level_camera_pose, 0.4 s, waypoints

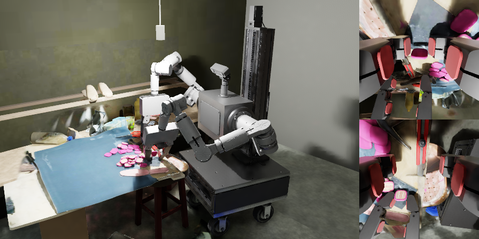R -156 791 1789, -3 100 -3, 86 4 50, 106. L -142 830 1647, -19 83 52, -94 0 -34, 47. Base. Camera 855, 0 34 94, 100 0 0
R461698697497600497586504550106 L464708662481583552406500466047 B500500500

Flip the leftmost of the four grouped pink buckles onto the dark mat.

R461698697497600498586504550106 L464707662481584552406500466077
